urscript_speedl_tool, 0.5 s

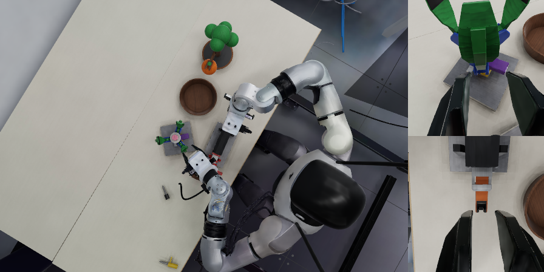R 100 975 104, -6 98 -18, -91 2 42, 21. L -44 975 -15, -56 51 66, 78 4 63, 30. Camera 1083, 0 100 4, 100 0 0

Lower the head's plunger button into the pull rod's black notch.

speedl(in_tool([0.000, 0.000, 0.000, 0.00, 0.00, 0.00]), a=5) # right
rq_move(189) # right
speedl(in_tool([-0.003, -0.005, 0.017, 0.04, -0.02, -0.06]), a=5) # left
rq_move(162) # left
